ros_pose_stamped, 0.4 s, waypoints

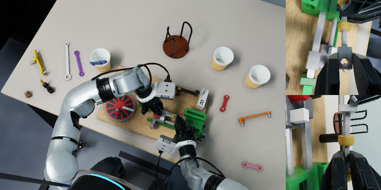R 299 -63 108, 78 56 -27, 34 -2 94, 7. L 294 -4 124, -11 -60 -79, -90 -27 33, 16. Camera 61 -52 944, 30 14 -94, 43 -90 0
right_pose: {position: {x: 0.2993, y: -0.0630, z: 0.1079}, orientation: {x: 0.438, y: 0.667, z: 0.563, w: 0.214}}
right_gripper: {position: 0.0067}
left_pose: {position: {x: 0.2939, y: -0.0038, z: 0.1238}, orientation: {x: 0.788, y: -0.526, z: 0.128, w: 0.293}}
left_gripper: {position: 0.0159}

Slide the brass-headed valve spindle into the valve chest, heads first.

right_pose: {position: {x: 0.3004, y: -0.0628, z: 0.1095}, orientation: {x: 0.438, y: 0.666, z: 0.565, w: 0.213}}
right_gripper: {position: 0.0193}
left_pose: {position: {x: 0.2922, y: -0.0043, z: 0.1225}, orientation: {x: 0.788, y: -0.527, z: 0.124, w: 0.292}}
left_gripper: {position: 0.0000}
